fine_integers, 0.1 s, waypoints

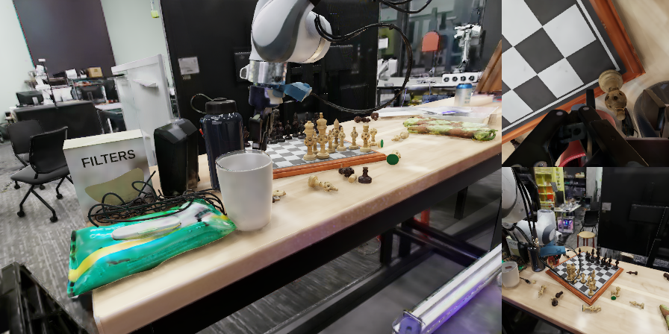R 524 203 73, 12 11 -99, -65 76 1, 50. Camera -68 576 266, 82 -47 -32, -52 -85 -8
52351,20348,7279,-10325,28093,949,5036

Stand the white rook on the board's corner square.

52668,20583,6157,-10276,27895,855,624
